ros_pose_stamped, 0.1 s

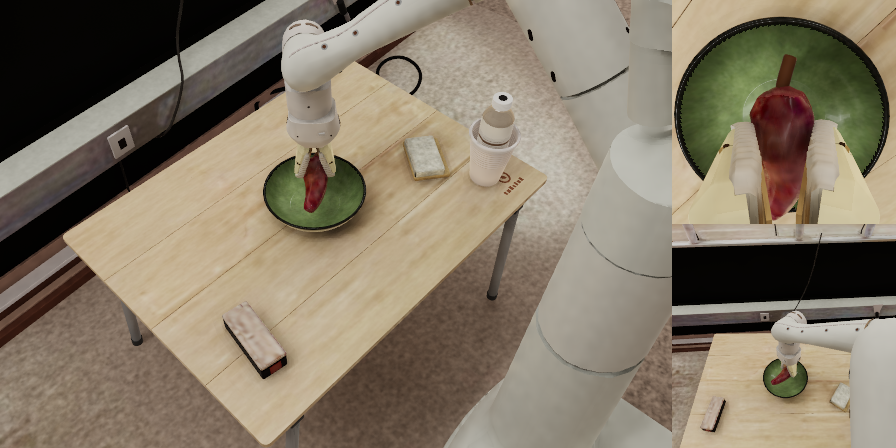R 581 -37 86, 0 1 -100, -72 -69 0, 45. Camera -55 588 1027, 43 -46 -78, -73 -68 0
pose: {position: {x: 0.5813, y: -0.0367, z: 0.0856}, orientation: {x: -0.920, y: 0.391, z: 0.003, w: 0.002}}
gripper: {position: 0.0449}

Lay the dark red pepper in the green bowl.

pose: {position: {x: 0.5807, y: -0.0372, z: 0.0706}, orientation: {x: -0.920, y: 0.391, z: 0.002, w: 0.001}}
gripper: {position: 0.0002}
